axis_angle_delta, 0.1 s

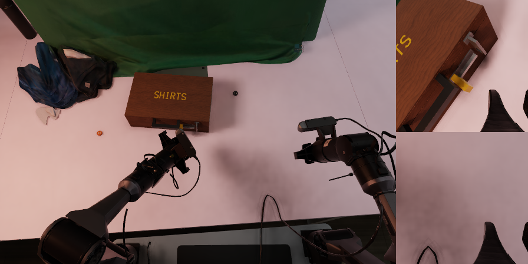R 246 -278 166, 30 2 -95, 9 -100 0, 32. L 327 100 98, 61 -37 -70, -77 -46 -44, 27. Camera -2 56 903, 42 -1 -91, -7 -100 -2

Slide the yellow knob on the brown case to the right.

right rotation: -0.80 -0.31 -0.51 0.1; gripper: 3.2
left position: 0.0 -0.8 0.6; rotation: -0.89 -0.01 0.46 14.2; gripper: 2.7
